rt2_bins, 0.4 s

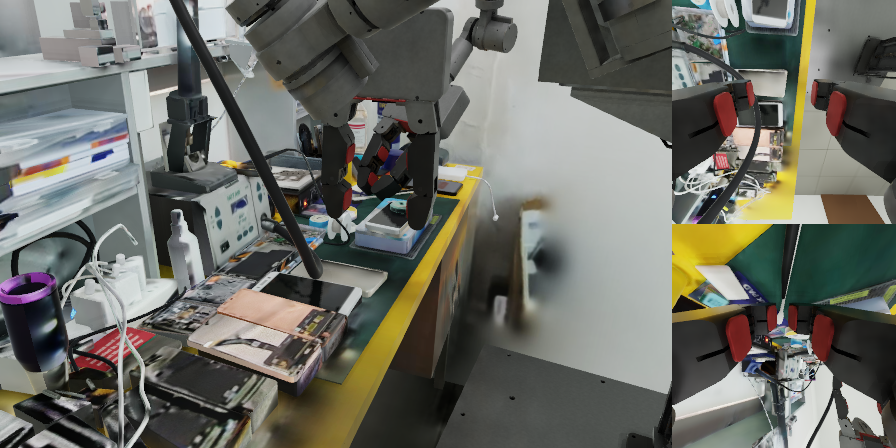R 453 -188 29, 26 64 -72, -93 37 0, 28. L 290 155 132, -1 0 -100, -100 -8 1, 106. Camera -9 860 438, 43 -81 -39, -88 -47 0

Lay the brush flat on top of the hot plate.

0 128 128 126 128 128 128 191 128 128 128 128 128 128 1
